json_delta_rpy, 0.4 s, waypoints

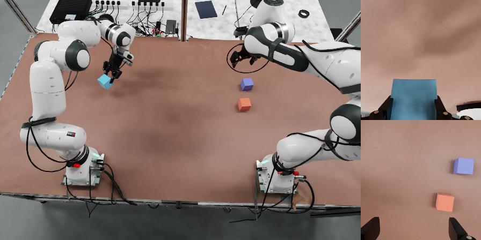R 419 -293 365, 6 2 -100, 26 -96 -1, 89. L 493 474 109, -59 45 -67, -60 -80 0, 54. Camera -313 5 1175, 45 0 -89, 3 -100 1

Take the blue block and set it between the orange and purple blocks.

{"right": {"position": {"x": -45.5, "y": 104.4, "z": -52.7}, "rotation": {"roll": 1.9, "pitch": -4.2, "yaw": 5.9}}, "left": {"position": {"x": -47.6, "y": -175.3, "z": 8.6}, "rotation": {"roll": -0.1, "pitch": -0.3, "yaw": 27.6}, "grip": 0.15}}
